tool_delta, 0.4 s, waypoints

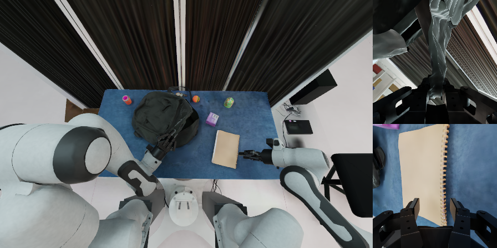R 332 783 118, -62 76 16, 74 65 -19, 47. L -55 721 225, 62 -11 78, -65 -63 43, 11. Camera 848, 1 93 36, 100 -1 0

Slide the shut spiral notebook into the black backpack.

R498507513500500500500 L500500500500500500489
